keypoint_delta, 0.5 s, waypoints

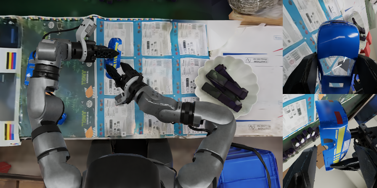R -42 731 175, -58 43 69, -74 -63 -23, 52. L -53 732 219, 86 49 13, 49 -77 -41, 48. Camera 872, 5 99 12, 100 -5 0

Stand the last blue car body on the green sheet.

R511492485501503499495496497 L500500500479533518521466483
